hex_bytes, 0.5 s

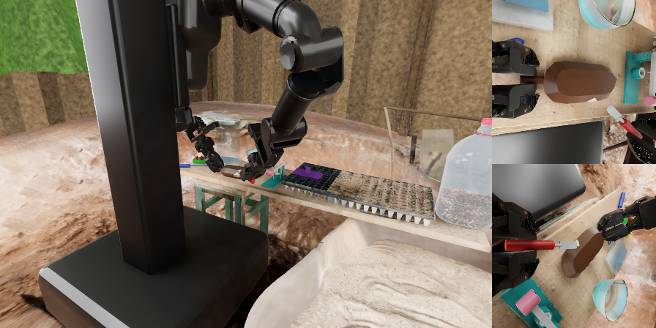R 13 389 979, -29 70 65, 91 0 41, 18. L -132 430 1185, 51 82 -25, -46 1 -89, 14. Camera 447, 0 32 95, 100 0 0

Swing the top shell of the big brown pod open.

800800800800800800FFF80596C8039DD80E55CFFF
